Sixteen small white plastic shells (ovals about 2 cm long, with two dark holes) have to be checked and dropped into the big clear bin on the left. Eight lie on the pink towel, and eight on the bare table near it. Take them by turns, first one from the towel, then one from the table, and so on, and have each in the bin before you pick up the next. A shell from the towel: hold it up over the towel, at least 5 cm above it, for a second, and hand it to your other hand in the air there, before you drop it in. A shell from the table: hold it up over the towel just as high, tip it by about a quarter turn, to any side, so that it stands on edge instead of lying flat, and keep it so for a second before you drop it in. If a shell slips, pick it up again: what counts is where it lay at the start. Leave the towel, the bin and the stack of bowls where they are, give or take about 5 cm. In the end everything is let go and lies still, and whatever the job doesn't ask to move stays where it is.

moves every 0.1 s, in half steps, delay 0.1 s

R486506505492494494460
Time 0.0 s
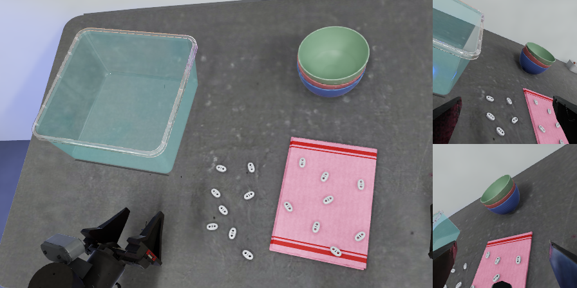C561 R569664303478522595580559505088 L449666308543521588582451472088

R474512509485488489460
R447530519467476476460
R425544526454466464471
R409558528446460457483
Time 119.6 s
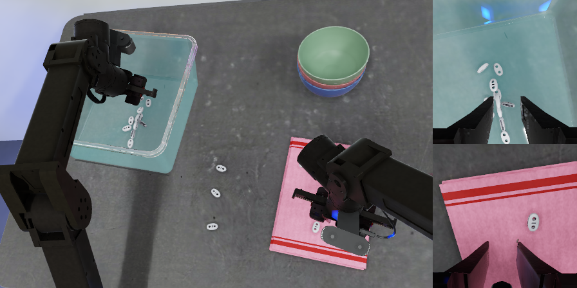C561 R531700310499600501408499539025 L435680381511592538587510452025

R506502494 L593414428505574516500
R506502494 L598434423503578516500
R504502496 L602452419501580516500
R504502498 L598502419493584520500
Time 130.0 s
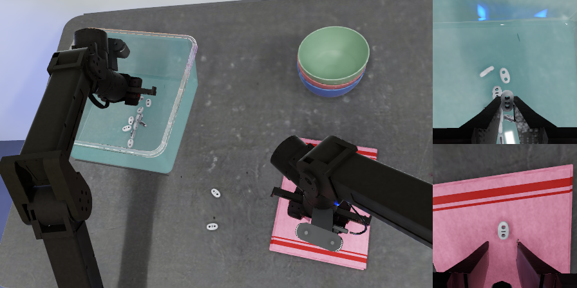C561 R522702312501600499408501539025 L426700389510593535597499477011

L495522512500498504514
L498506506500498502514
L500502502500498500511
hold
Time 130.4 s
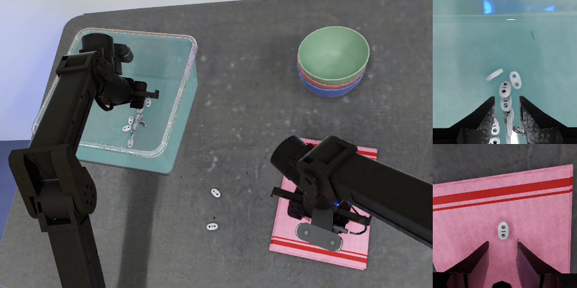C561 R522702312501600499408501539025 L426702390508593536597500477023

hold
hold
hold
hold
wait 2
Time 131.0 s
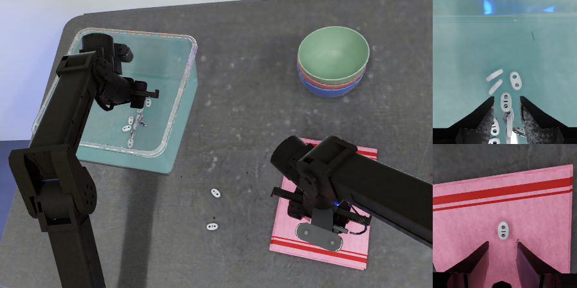C561 R522702312501600499408501539025 L426702390508593536597500478023

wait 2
R500512500 L502482494500502500495
R500526500 L501466486500502500495
R500536500 L514426467502504494500
R500542500 L530390453505506488500
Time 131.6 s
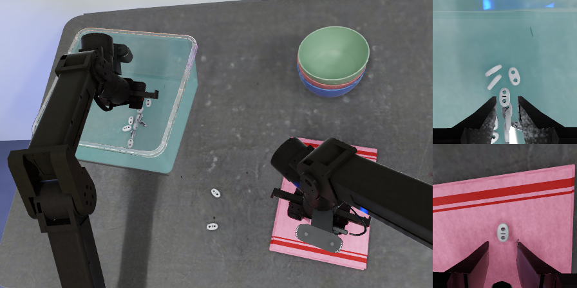C561 R522706312500600499408501539025 L427695386510593535597498477019

R500532502 L553376437507508478500
R500522500 L571384429507510472500
R500512500500498500474 L586402420507510470500
R500510500500498500474 L594410415509510470500
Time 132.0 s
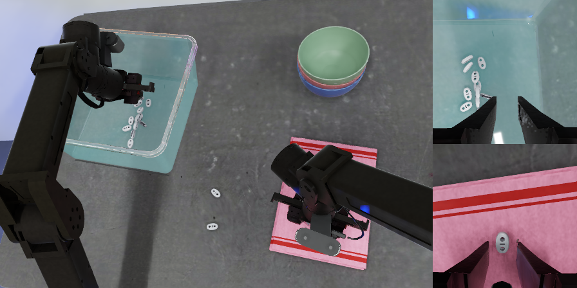C561 R522709312500600500408500539012 L440674373527588538594483471019

R502508500500498500487 L604428413508510468500
R502506500500498498489 L610442413508512468500
R500490500500502502489 L616470414505514470500
R500476502500506506489 L620486416503514470500
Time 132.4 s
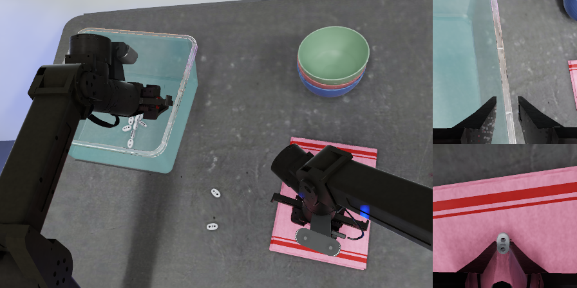C561 R522709312500600500408500539011 L458667357544582537588469464019

R495458512501530524490 L622504420497516472500
R489452521502550542490 L620510422497516474500
R485456529505566556490 L621518424497516474500
R481462531505570564490 L621516424497516474500
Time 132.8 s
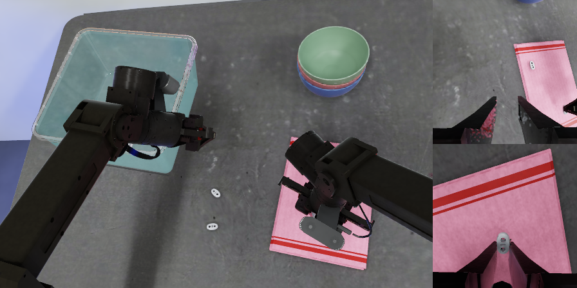C561 R522700315481598506423481561011 L482672340560575527577454457019

R480458537505574568490 L621514430499514472500
R478454541505574568490 L621514434499512472500
R478450541505572568490 L606516453501508478500
R480448541505570566490 L591516470503506482500
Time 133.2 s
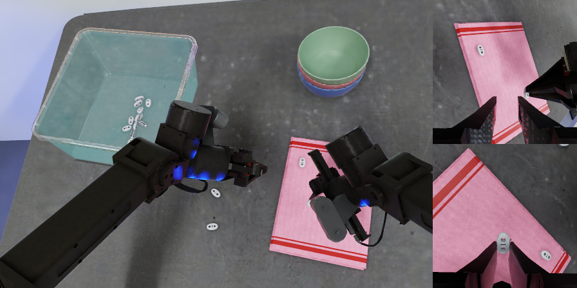C561 R520693321452584526470457585011 L504677326572567517566441452019

R482452539505560558490 L560514493503502488500
R484456535506550552490 L536512504504500494500
R489468527506534538490 L516500509506498496500
R493476520505522526490 L506496506
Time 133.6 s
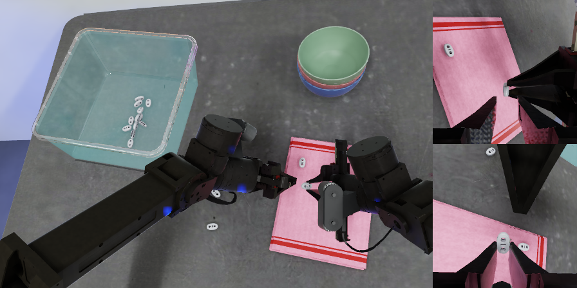C561 R518687326440566546514452587011 L512681325576564516562438452019

R497484514503512514490 L500492506
R498490510502506508490 L500492506
R498494508 L500492506
R498494508 L500492506
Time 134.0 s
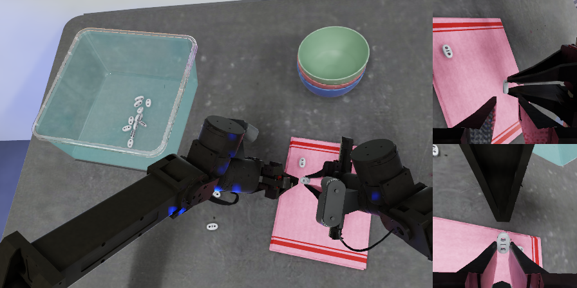C561 R518686327439564548519453586011 L513681325576563516562438452019

R498494506 L500492506
R498496506 L500492506
R498496506 L500492504
R498496506 L500494502
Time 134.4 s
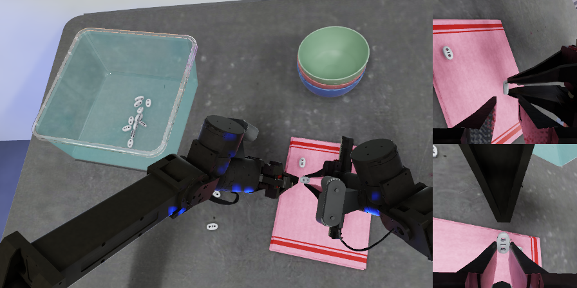C561 R518686327439564548519453586011 L513681325576563517562438451019

R500496506 L498494502
R498496506 L500496500
R500496504
R500498502
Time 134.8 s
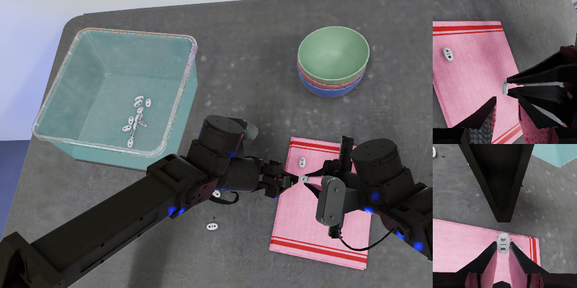C561 R518685327439563548519453586011 L513681325576563517562439451019

R500498502
R498496504
R498496504
R500496504
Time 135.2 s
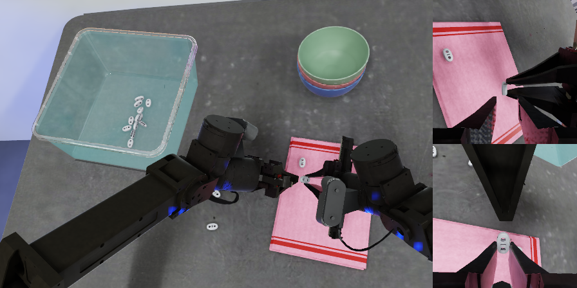C561 R518686327439563548519453586011 L513680325576563518562439451019

R500496504
R498496504
R498496504
R500496504
R498496504
R498494504
R498494504
R498496504
R500496504
R498496504
R498494504
R500494504 L506508502498500500500
R498496504 L510516504
R498496504 L516522505
R500496504 L520522507496498500500
R498496504 L516518505
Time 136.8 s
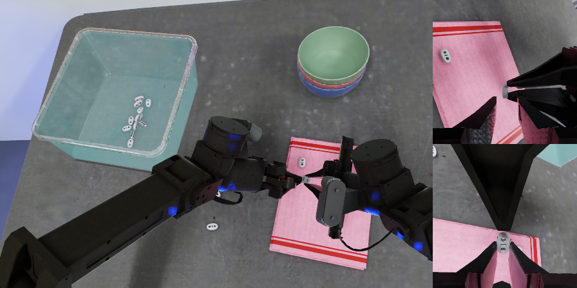C561 R518686327439563548519453586011 L515683326576563517562439451019

R498496504 L510512506
R500496504 L506506504498498500480
R500496504 L504504504498500500480
R498496504 L502502502498500500493
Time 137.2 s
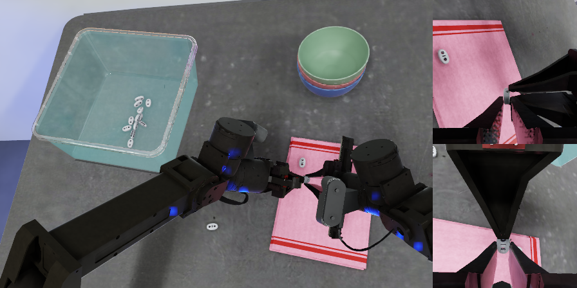C561 R518686327439563548519453586011 L516685326576563517562439451005

R498496504
R498496502
R498496502
R498496502
R498496502
R498496502
R498496502
R498496502
R496496502
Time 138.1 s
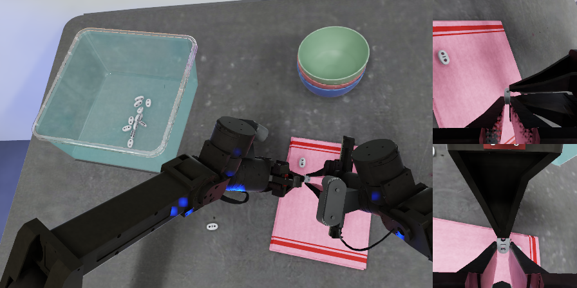C561 R518686327439563549520453586011 L517685327576563517562438452005

R496496502
R498496502
R498496502
R498496502
R496496500
R496496500
R498496502
R498496502
R498496502
R496496500
R496496500
R498496502
R498496502
R498496502
R496496500
R496496500
R498496502
R498496502502498500516
R498496502502498500515
R498498500502498500512
L496500506
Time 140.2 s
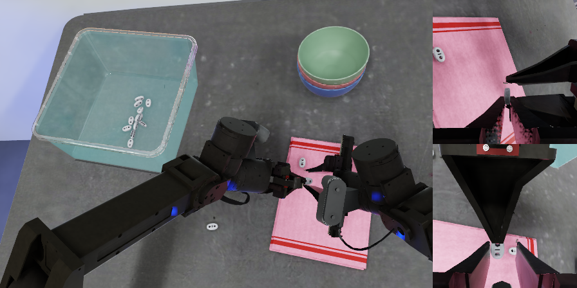C561 R518685328439562549520452585025 L517685325577563515561437452005

L496500508
L496500508
L480490509
L466480510504496504496
R512494495492506498500 L429464527506492510496
R522486493486512499500 L404454547509490514496
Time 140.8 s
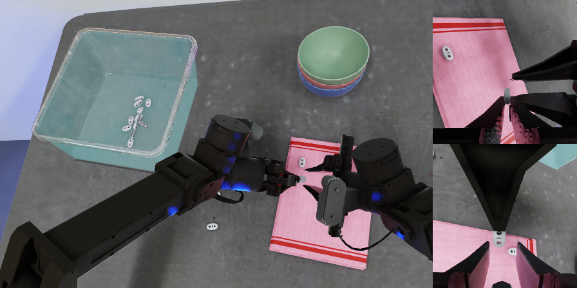C561 R519684327439563548520453586025 L509681329574565518565440454005

R532490508464534500500 L381454568509486520496
R539502524444554499500 L377458570509486524496
R542518532430570497500 L375458570509486526496
R539528530426578495500 L375458570511486527496
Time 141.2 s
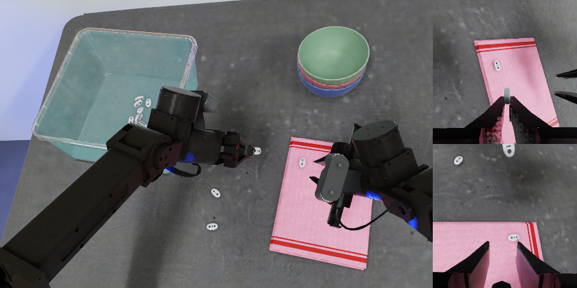C561 R523682332451575544543476587025 L489673341564571528575449458005

R539532530426584494500 L373464574511484527496
R539532530428586493500 L373472574509484528496
R533534526432588493500 L374482578505484530496
R527536523434590491500 L374490580503486530496
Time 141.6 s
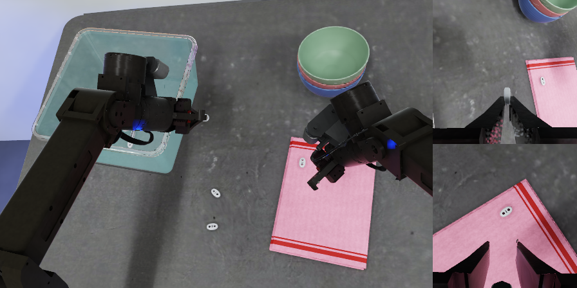C561 R528687340471592528581508558025 L466665357549578539586464464005

R517540515441592483500 L376514580500488532496
R512544509445594477500 L378532580496490532496
R508548502457582472500 L388560577492492532496
R506552496467572472500 L393578573490492533496
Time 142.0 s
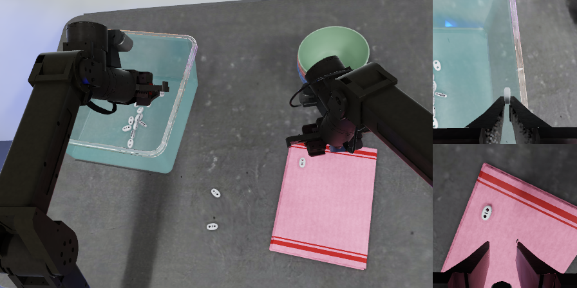C561 R527695344491599505600509500025 L442673375529587540594482472005

R510546492481548477500 L405598567490494533496
R512540491489528484500 L413606564491494530496
R514522495496512490500 L435606557495494526496
R514514497498506490500 L452604550497496520496
